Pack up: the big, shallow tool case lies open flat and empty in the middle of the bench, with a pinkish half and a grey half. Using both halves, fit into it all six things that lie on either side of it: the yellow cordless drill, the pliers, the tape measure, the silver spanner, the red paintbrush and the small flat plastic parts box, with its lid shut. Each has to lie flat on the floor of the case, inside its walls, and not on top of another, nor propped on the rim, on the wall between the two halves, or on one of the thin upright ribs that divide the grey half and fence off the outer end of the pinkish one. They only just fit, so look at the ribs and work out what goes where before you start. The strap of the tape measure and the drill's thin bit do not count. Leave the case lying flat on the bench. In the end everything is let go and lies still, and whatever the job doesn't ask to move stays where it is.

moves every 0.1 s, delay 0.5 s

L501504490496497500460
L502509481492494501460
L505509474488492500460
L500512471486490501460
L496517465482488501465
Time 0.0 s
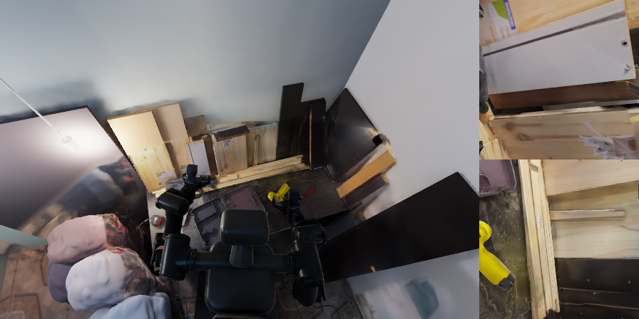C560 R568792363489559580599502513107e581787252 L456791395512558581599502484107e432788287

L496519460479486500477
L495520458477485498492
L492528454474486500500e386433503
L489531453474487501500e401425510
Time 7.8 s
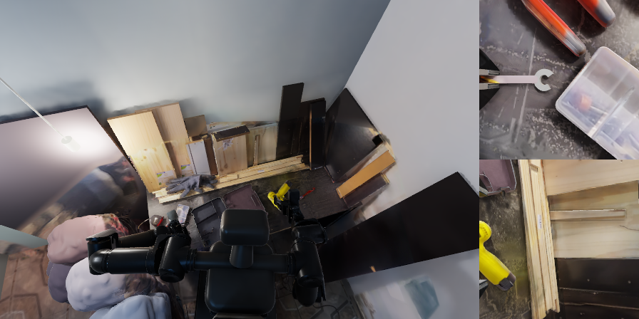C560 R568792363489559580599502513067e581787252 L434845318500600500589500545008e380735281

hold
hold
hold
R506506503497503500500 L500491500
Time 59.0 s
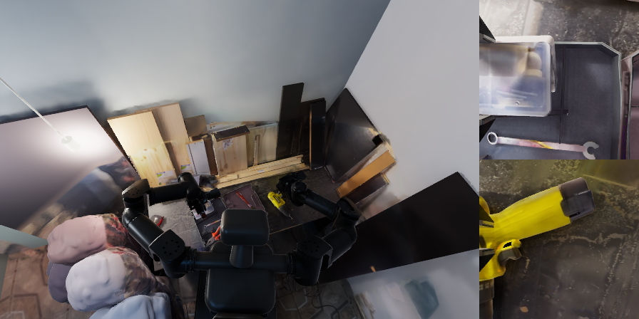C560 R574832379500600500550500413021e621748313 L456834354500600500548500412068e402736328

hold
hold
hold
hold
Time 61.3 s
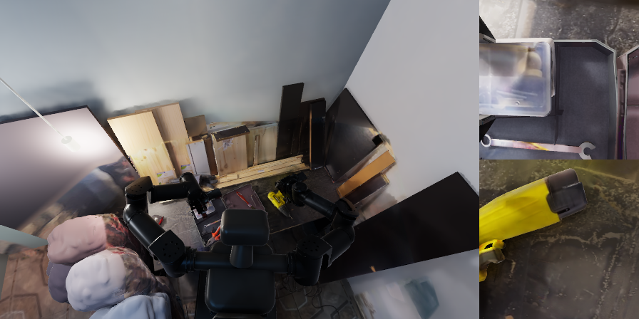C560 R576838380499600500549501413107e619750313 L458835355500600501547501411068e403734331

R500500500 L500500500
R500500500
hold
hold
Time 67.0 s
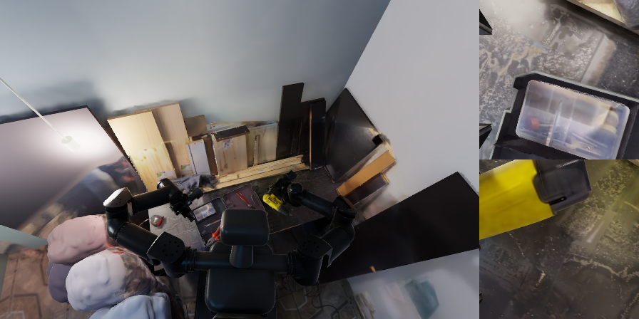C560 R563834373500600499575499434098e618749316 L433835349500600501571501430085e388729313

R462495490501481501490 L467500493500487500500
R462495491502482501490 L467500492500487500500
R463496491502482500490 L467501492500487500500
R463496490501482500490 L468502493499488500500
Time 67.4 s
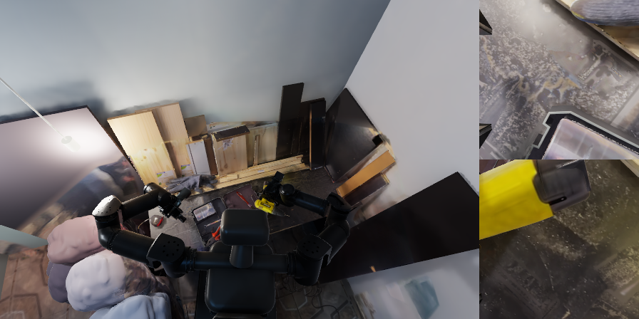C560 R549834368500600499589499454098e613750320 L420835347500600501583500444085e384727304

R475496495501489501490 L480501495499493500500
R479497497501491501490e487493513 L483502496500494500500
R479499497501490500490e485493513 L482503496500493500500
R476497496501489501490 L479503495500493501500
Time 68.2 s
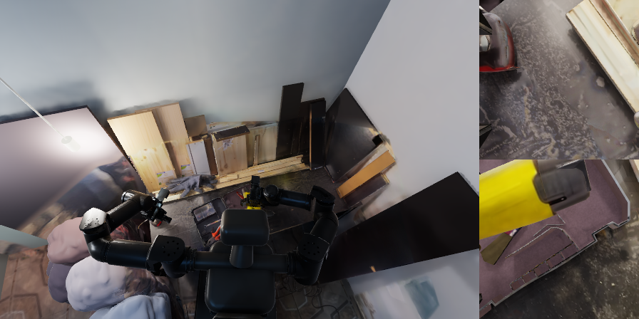C560 R528835360500600499600500492098e601751328 L399836343500600500595500469085e380724293

R490502500501495501490e492494507 L491502497
R492502500501496501490e492493508 L493502498500498501500
R493500502501496500490 L494502498
R493500502501497500490 L494502498499498500500
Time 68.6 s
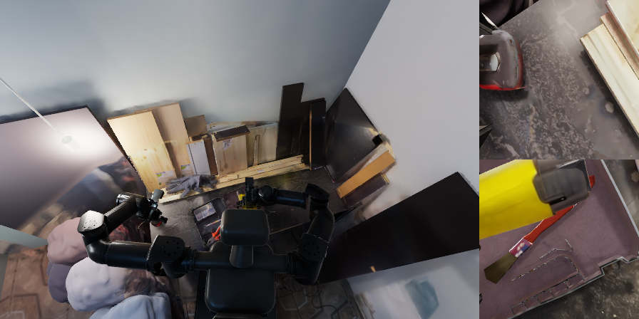C560 R523836359500600499600500500098e596751331 L394837342500600501597500474085e379723292

R492500501501497501490 L494502498499498500500
R493500501501497501490 L495501499
R495499501 L498501499
R496497501
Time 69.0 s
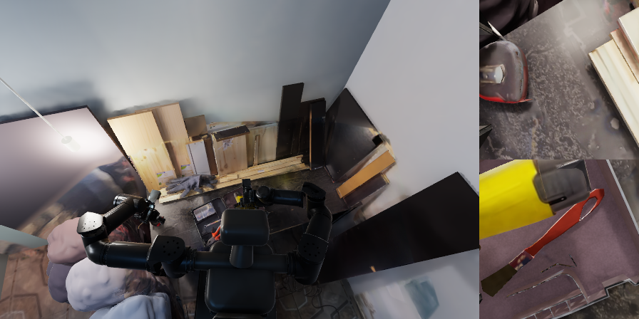C560 R521838358500600499600500504098e594750333 L392838342500600501597500477085e379723291

R496497501
R496497501
R496497501
R497497501
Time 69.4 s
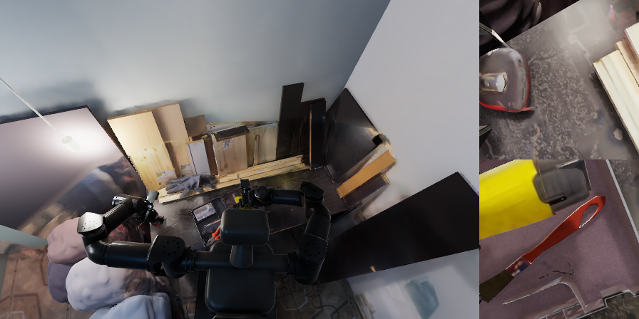C560 R520839358500600500600500507098e592750333 L390838341500600500598500479085e379724291

R499498501
hold
hold
hold
R500502500 L501500501
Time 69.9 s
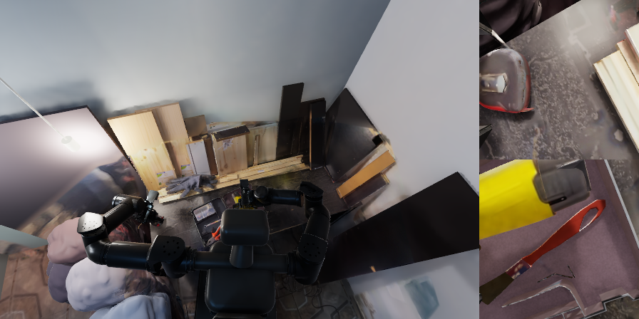C560 R519839358500600500600500508098e592750334 L390838341500600500598500479085e379724291

R499505500499500500490 L501500503
R499507499 L501500504
R500508498 L501500504
R501508497 L501500505
R501508498 L501500505
R500508497 L501501504
R500508497 L500502504
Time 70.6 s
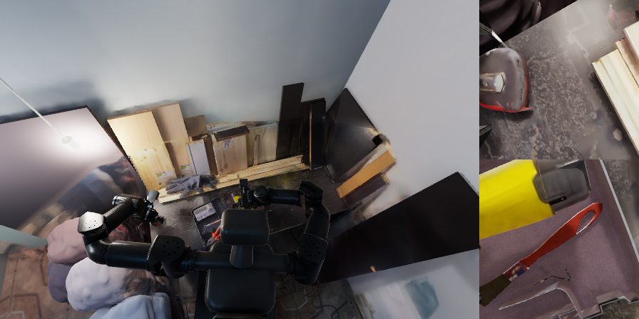C560 R519839359499600500600501508098e591750334 L390839342500600500598500479085e379724292

R501508497 L500503503
R501508498 L501503502
R501509498 L501504500
R501508497 L500504500
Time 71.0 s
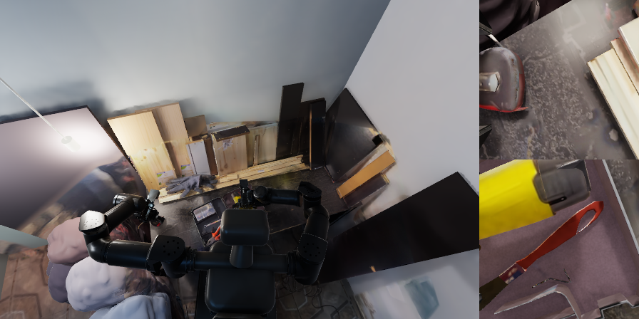C560 R518841359499600500600501508098e591751334 L390839343500600500598500479085e380724293

R501508497 L500505500
R501508497 L500505500
R501507498 L500503500
R501506498
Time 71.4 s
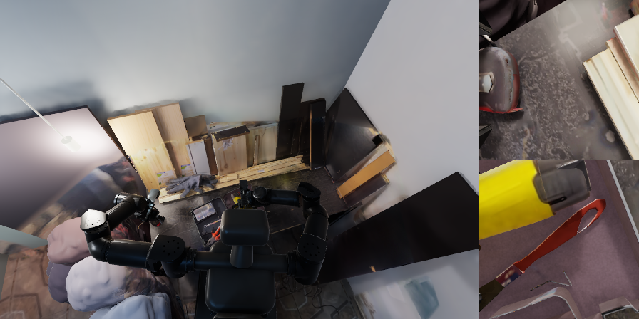C560 R518844359499600500600501508098e590752333 L391840344500600500598500479085e380725294

R500505498
R501505497
R501504497
R501504498
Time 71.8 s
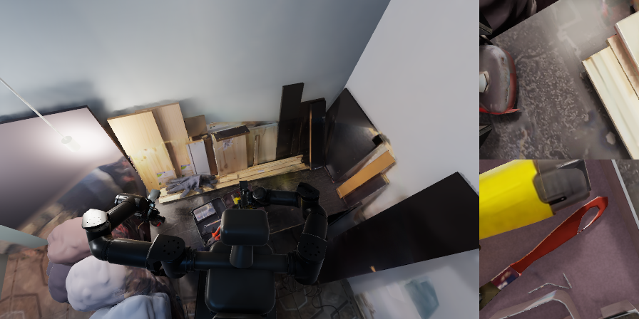C560 R519846358499600500600501508098e589753333 L390842344500600500598500479085e380725295

R501503498
R501503497
R501502497
R501502497
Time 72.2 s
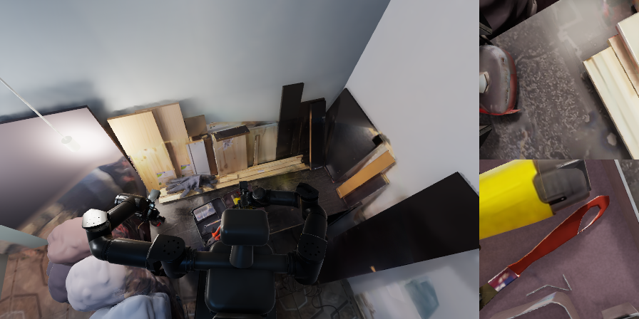C560 R518846358499600500600501508098e588753333 L390842344500600500598500479085e380726295

R500501498
R500501499
hold
hold
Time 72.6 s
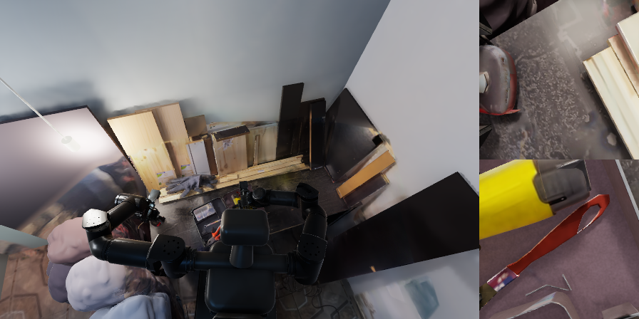C560 R519847358499600500600501508098e588753333 L390842344500600500598500479085e380726295

R500500500500500500514 L500500500501500499464
R500500500500500500510 L500500500501500499464
R500500500500499500508 L500500498500500500473
L501500499500500500486
R502501500 L501500499500500500486
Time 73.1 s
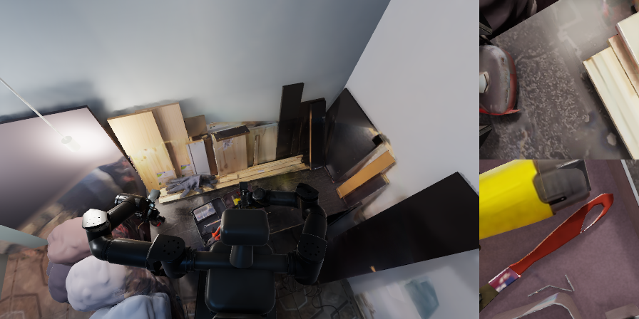C560 R519847358499600499600501508098e588753333 L390842344500600500598500479085e380725295

R502502500 L501501499500500500486
R502501500
R501494500 L501492499
R501488500 L501483499
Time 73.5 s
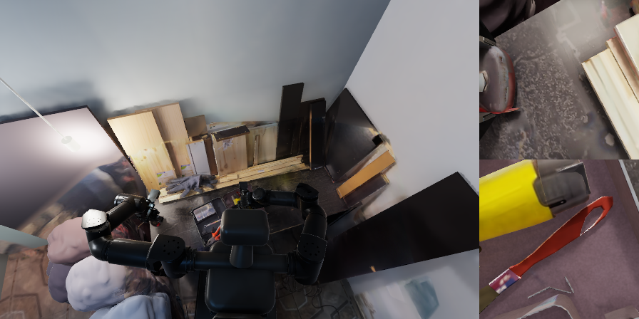C560 R518847358499600499600501509107e588753333 L390842344500600501598500479064e380725294

R500481501 L501471504501499500490
R500478502 L502464508501498500490
R501477503 L509464511502497500490
R502477503 L515467514503497500490
R504477504 L524476515502497500490
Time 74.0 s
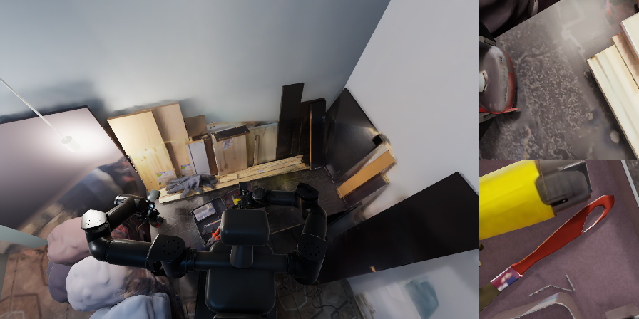C560 R519846357500600499600501509107e589753333 L391841342500600499598500479064e380725293

R505477505 L528482517502497500490
R508478506 L532490517501497500490
R509479507 L532495517501497500490
R512482509 L533498516501497500490
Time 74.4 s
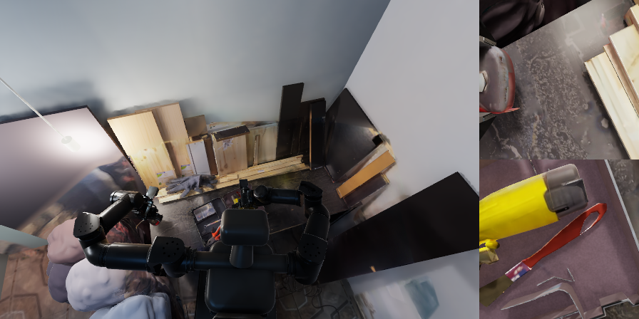C560 R519837358500600499600500509107e592749334 L394827344500600499599500483064e379722290

R513484510 L533499514501497500490
R516487511 L534500514501497500490
R517489512e510484502 L534500514500497500490
R519492512e509484501 L534500513500497500490
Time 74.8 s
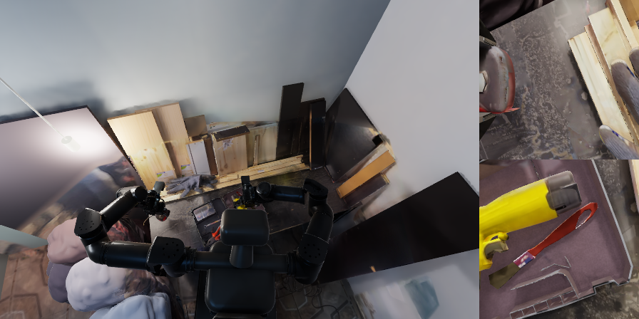C560 R521829359499600499600501509107e596746334 L405823348500600499599500488064e380722293

R521494514 L534500513501497500490
R521497513 L534499513501497500490e508512516
R520498513 L534499513500496500490e510514516
R520498513 L535500514500496499490
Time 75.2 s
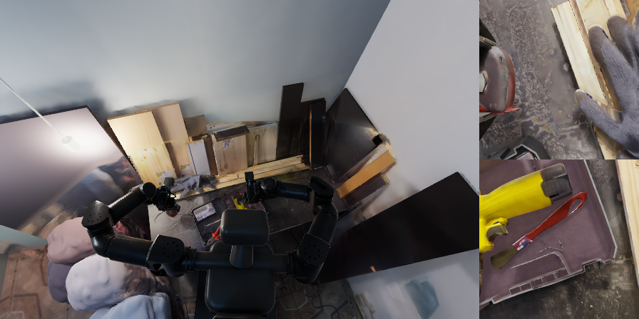C560 R527824362499600499600501509107e600742334 L418822353500600500600500493064e382724300

R520497513 L534500514500496499490
R521497513 L533499515501496500490
R521498513 L533499515501496500490
R521498513 L534499514501496500490
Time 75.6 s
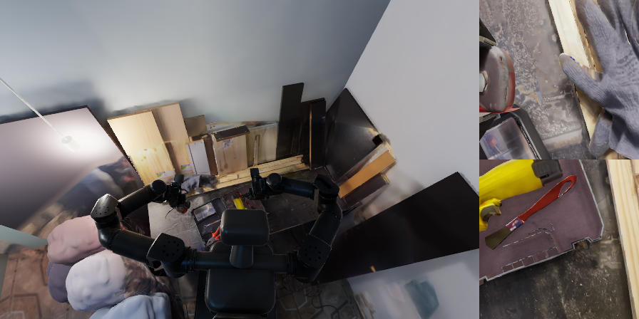C560 R535822368499600499600501509107e603737334 L433822359500600500600500499064e386728309

R520498513 L534499514501496500490
R520497513 L534499515500496500490
R520497513 L534498515500496500490
R521498513 L534498515501496500490
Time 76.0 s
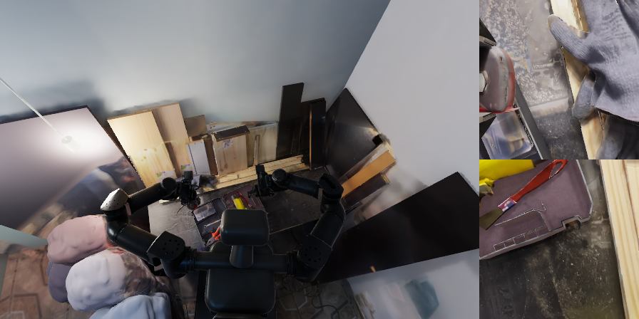C560 R543821372499600499600501509107e606735333 L447822363500600500600500504064e391732316

R521498513 L534499515501496499490
R521497513 L533499515501496499490
R520497513 L533498515501496500490
R520497513 L534498514500496500490
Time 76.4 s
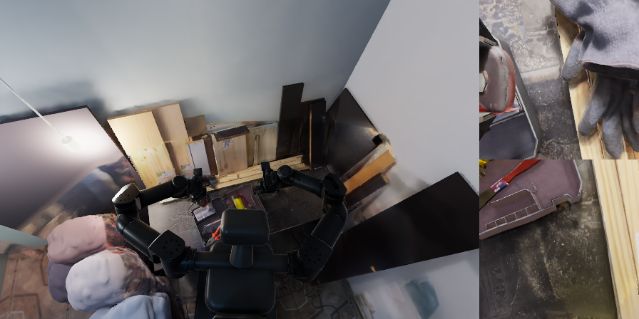C560 R550820377499600499600501509107e607733333 L461822368500600500599500510064e398736324

R520498512e501501499 L535498515500496500490
R521498513e500502500 L533498516501495500490
R519499511 L534498515501496500490
R519499511 L534499514500496500490
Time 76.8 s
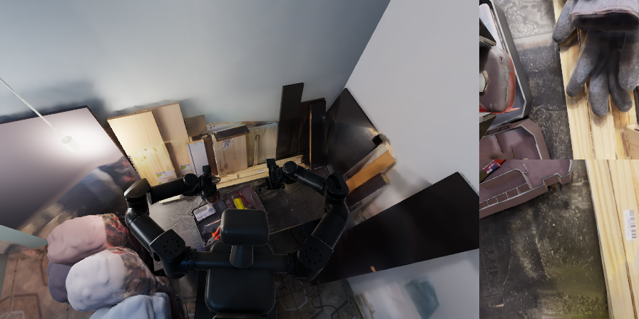C560 R558819381499600499600501509107e608731333 L474822373500600500599500515064e406739331

R518497512 L534498514500496500490
R518496513 L533498515501496500490
R518496513 L534498515501496500490
R518497513 L534498515500496500490
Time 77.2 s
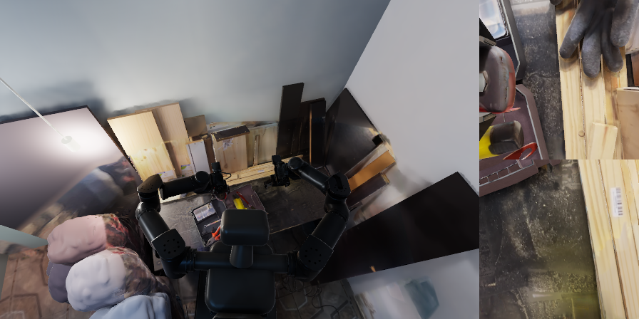C560 R566819386499600499600501509107e608731333 L488822377500600500598500521064e417742337

R518497513 L534498515500496500490
R510497509 L520497511501497500490
R508497508 L517498510501497500490e518494507
R509498507 L517499512501497500490e520494507
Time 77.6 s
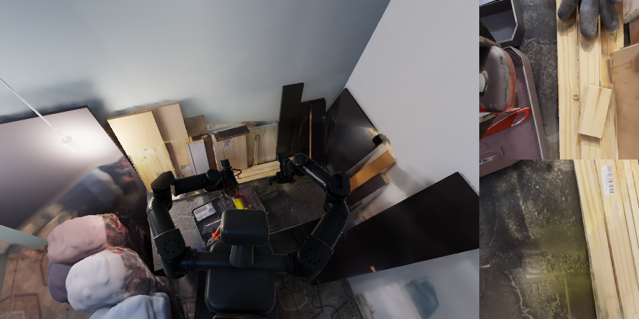C560 R574818390499600499600501509107e607730334 L501823382500600500597500526064e429744342

R511498507 L520498511
R507499505 L512498508501498500490
R505499504 L509501506
R505499504 L508503507
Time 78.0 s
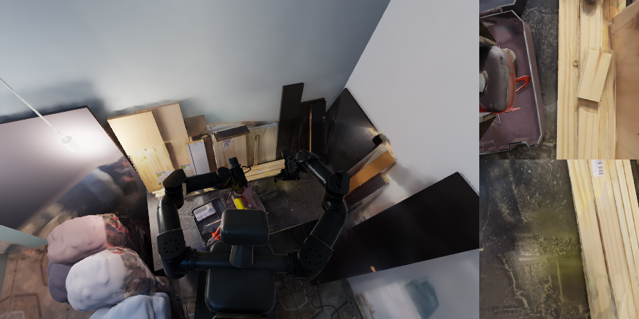C560 R579817394499600499600501509107e605728335 L511823385500600499595500530064e439745345

R505499504 L508504505500499500490
R504499503 L506504504
R504499502 L505503503
R504499502 L505503503500499500490
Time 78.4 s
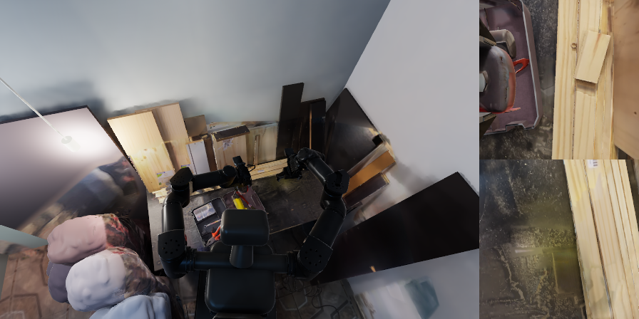C560 R583817396499600499600501509107e604728336 L517823388500600501595500531064e446744346

R503500503 L505503503
R503500503 L505502503
R502499502 L504501503500499500490
L502500502
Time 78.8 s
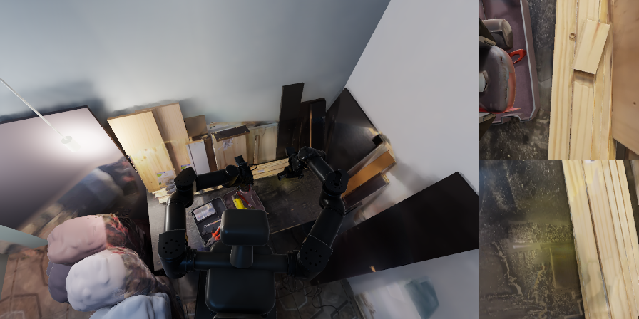C560 R584816397499600500600501509107e602727337 L520825389500600500595500532064e450745346

hold
L500499502
L500499502
L500499502
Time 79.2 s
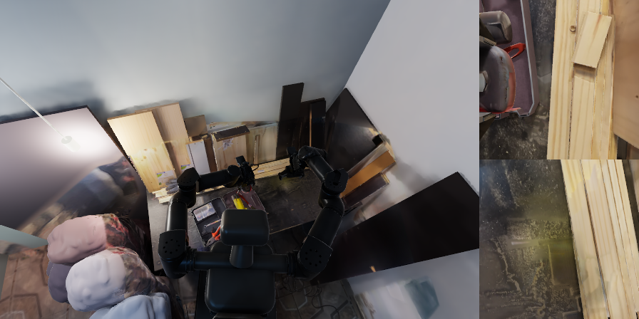C560 R586816398499600500600501509107e602727337 L522826390500600500595500533064e452745346

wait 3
L500502502
L500505502500501500490
L500506501
L499507499500502500490
L499508499
L498508499
L499508499
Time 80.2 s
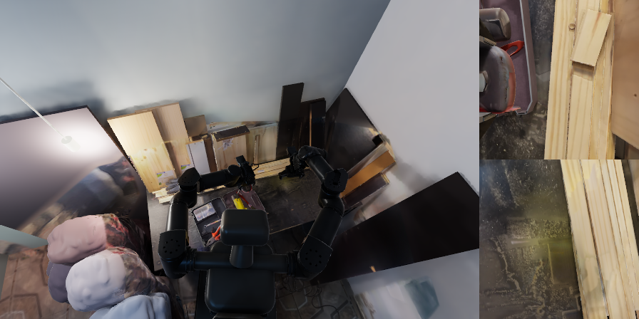C560 R586816398499600500600501509107e601727338 L522827390500600500594499533064e453746346

L500508498
L499508498
L499509498
L499509499
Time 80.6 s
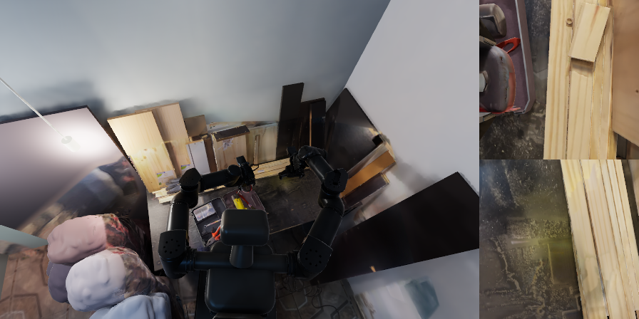C560 R586816398499600500600501509107e601727338 L522829391501600500595499532064e454746346

L499508498
L499508499
L499508498
L499508498
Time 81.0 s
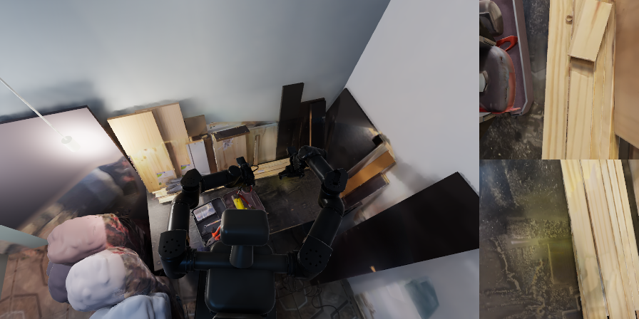C560 R586816398499600500600501509107e601727338 L522832391501600501595499532064e455747345

L499508498
L499508499
L499508499
L499508499
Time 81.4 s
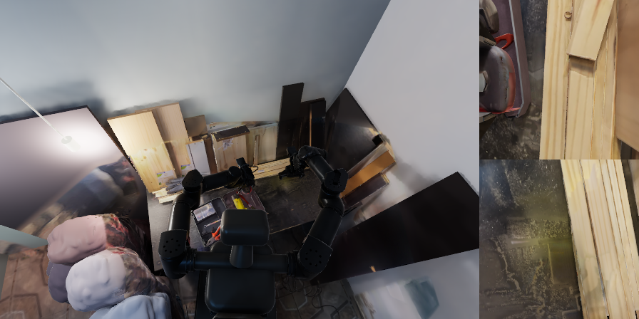C560 R586816398499600500600501509107e601727338 L522834391501600501595499532064e457748345

L499508498
L500500500
L500500500
hold
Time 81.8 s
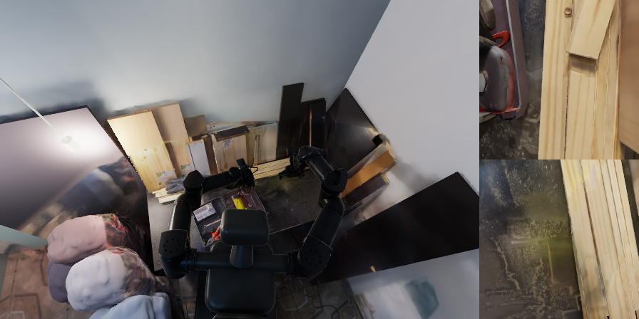C560 R586816398499600500600501509107e601727338 L522836391501600500595499532064e458749344

hold
hold
hold
L499500498
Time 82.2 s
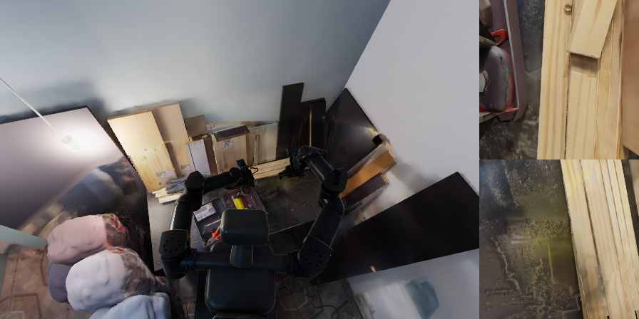C560 R586816398499600500600501509107e601727338 L522838391501600500595499532064e459749344

L499500497500501501490
L498500496
L499500496
L499501497
L499503498
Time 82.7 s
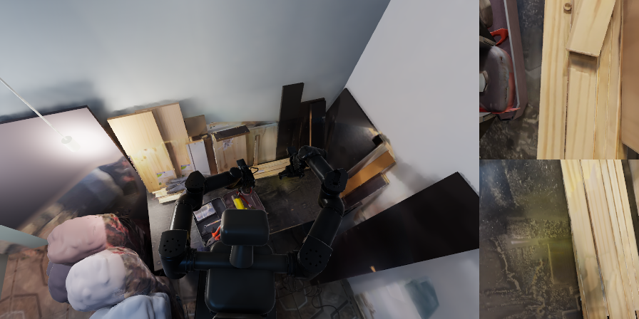C560 R586816398499600500600501509107e601727338 L522838391501600500595499531064e459749344

L499504499
L499505499
L500505499
L500505499
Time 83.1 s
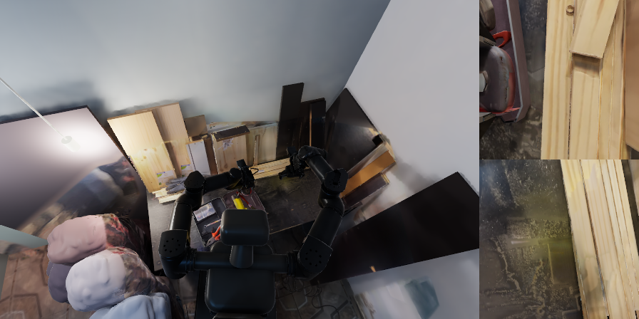C560 R586816398499600500600501509107e601727338 L522837390500600500595500531064e458749344

L500504499
L500503499
L500503499
L500503499
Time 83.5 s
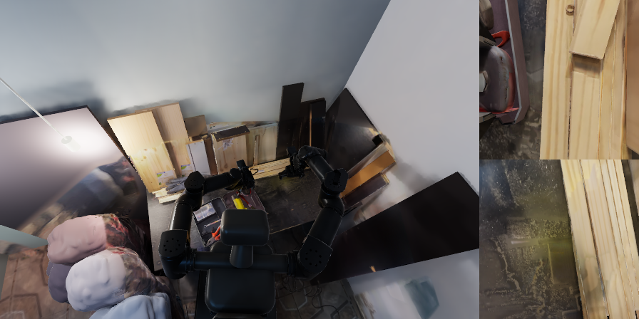C560 R586816398499600500600501509107e601727338 L522839390500600500595500531064e458750344

L500503499
L500503498
L500500500
hold
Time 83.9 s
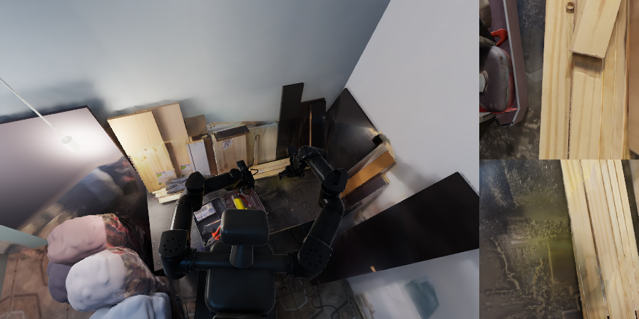C560 R586816398499600500600501509107e601727338 L522840390500600500595500531064e459750343

hold
hold
L500500500500500500514
L500500500500500500507
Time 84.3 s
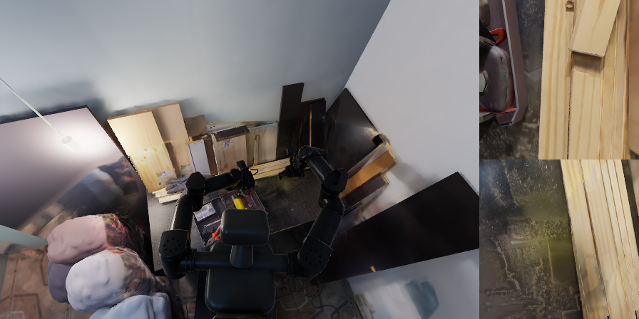C560 R586816398499600500600501509107e601727338 L522840390500600500595500531064e460750343

L500500500500500500505
hold
hold
hold
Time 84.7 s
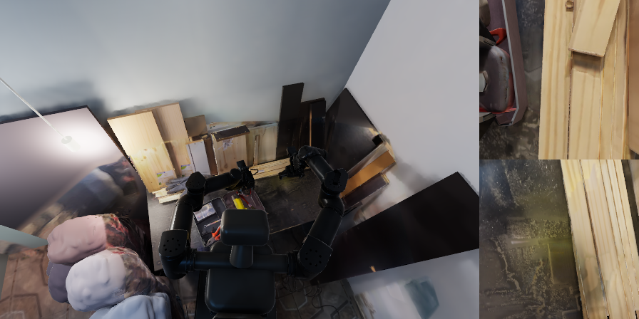C560 R586816398499600500600501509107e601727338 L522840390500600500595500531065e460750343

L500491500
L500481500
L500471501
L500467500
L498466496
L496466492
